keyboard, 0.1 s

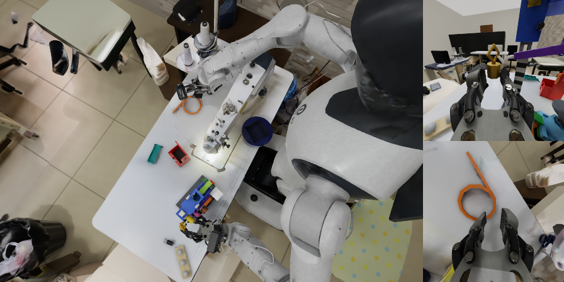R -101 950 487, -47 88 2, -34 -20 92, 31. L -105 841 -131, -91 -35 23, 25 -1 97, 27. Camera 1017, 0 97 24, 100 0 0

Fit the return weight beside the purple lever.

L> d1 f1 w3 x27
